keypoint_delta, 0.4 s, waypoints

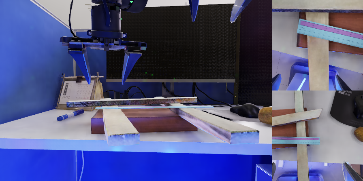R 178 -154 363, 0 85 53, 100 -1 0, 86. L -66 -11 352, -7 95 30, 98 1 21, 71. Camera 125, 0 5 100, 100 0 0

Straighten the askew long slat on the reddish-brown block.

R500500500 L510524504498503487508504484
